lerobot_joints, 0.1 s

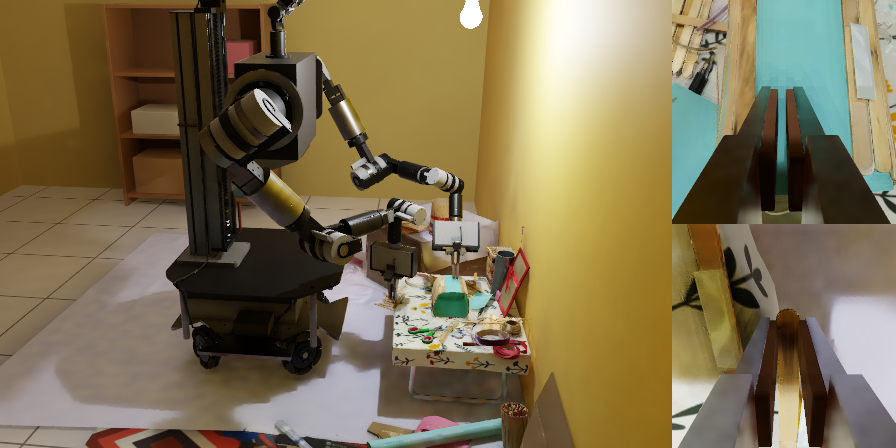R joints 127 -114 -128 -50 7 92 155, 411 28 13, 0 1 -100, -93 36 0, 8. L joints -119 -95 144 -71 -47 61 43, 599 9 103, 1 -64 -77, -100 -2 0, 3. Torso joints 203. Base. Camera 448 -1801 914, -11 93 -34, 99 12 0
{"right_j1.pos": 126.9, "right_j2.pos": -114.4, "right_j3.pos": -128.3, "right_j4.pos": -49.6, "right_j5.pos": 6.5, "right_j6.pos": 92.1, "right_j7.pos": 155.4, "right_grip.pos": 11, "left_j1.pos": -119.3, "left_j2.pos": -95.1, "left_j3.pos": 143.8, "left_j4.pos": -70.5, "left_j5.pos": -46.7, "left_j6.pos": 61.4, "left_j7.pos": 43.2, "left_grip.pos": 4, "t1.pos": 203.1, "forward.pos": 0.0, "left.pos": 0.0, "turn_left.pos": 0.0}

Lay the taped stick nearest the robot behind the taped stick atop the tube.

{"right_j1.pos": 127.0, "right_j2.pos": -114.4, "right_j3.pos": -128.1, "right_j4.pos": -51.0, "right_j5.pos": 6.5, "right_j6.pos": 93.7, "right_j7.pos": 155.4, "right_grip.pos": 7, "left_j1.pos": -119.3, "left_j2.pos": -95.1, "left_j3.pos": 143.8, "left_j4.pos": -70.5, "left_j5.pos": -46.7, "left_j6.pos": 61.4, "left_j7.pos": 43.2, "left_grip.pos": 4, "t1.pos": 203.1, "forward.pos": 0.0, "left.pos": 0.0, "turn_left.pos": 0.0}
